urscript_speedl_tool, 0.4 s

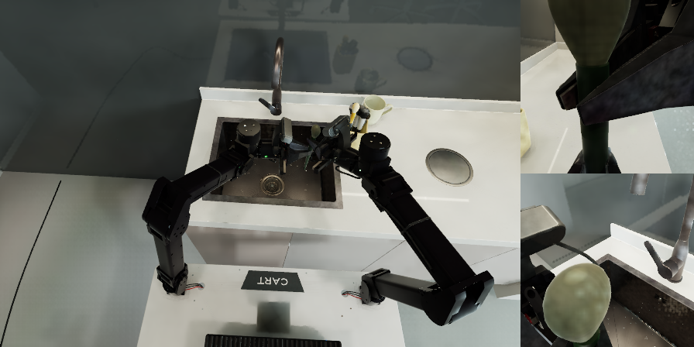R 149 630 483, -68 24 70, 73 6 69, 13. L 140 676 482, 100 2 -3, -3 -4 -100, 13. Camera 912, 0 86 51, 100 0 0

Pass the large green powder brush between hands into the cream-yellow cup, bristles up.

speedl(in_tool([0.001, -0.001, 0.001, 0.01, 0.00, 0.00]), a=5) # right
rq_move(255) # right
speedl(in_tool([-0.001, 0.000, -0.009, 0.00, -0.01, -0.01]), a=5) # left
rq_move(136) # left
